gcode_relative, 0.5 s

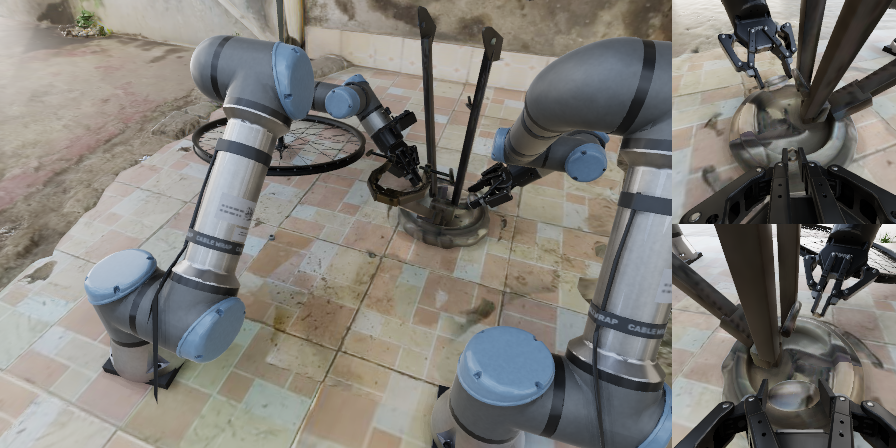R 586 -270 79, -8 72 -69, 99 11 0, 62. L 627 -118 77, -32 -68 -67, -91 42 1, 16. Camera -400 -177 768, 74 21 -64, 27 -96 0

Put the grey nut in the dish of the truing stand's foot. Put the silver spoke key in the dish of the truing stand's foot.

T1 G91 G1 X1.1 Y1.6 Z-3.0 A0.0 B0.0 C0.0 S21.7
T2 G91 G1 X1.4 Y-5.4 Z-0.3 A0.0 B0.0 C-2.3 S0.0
